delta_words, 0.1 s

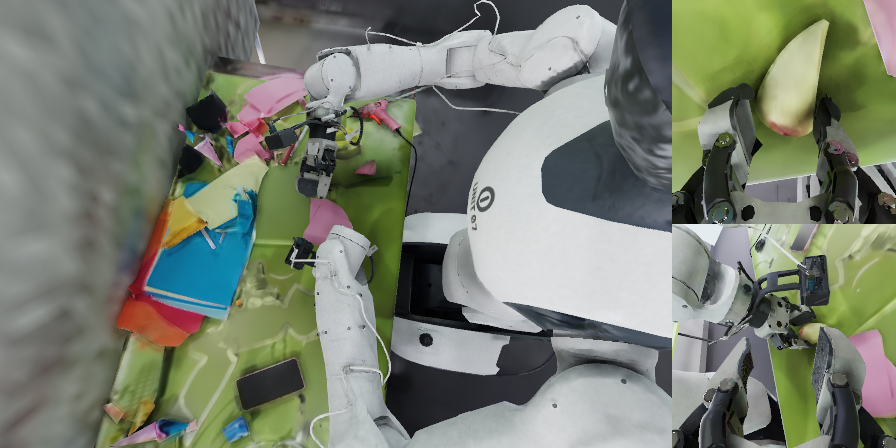R -49 690 253, -14 29 -95, -60 74 31, 49. L 11 856 110, 1 100 4, 43 -4 90, 45. Camera 869, 0 97 26, 100 0 0

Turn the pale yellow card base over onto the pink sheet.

R right 0 tipaway 0 close 1 L right 0 tipaway 0 close 7
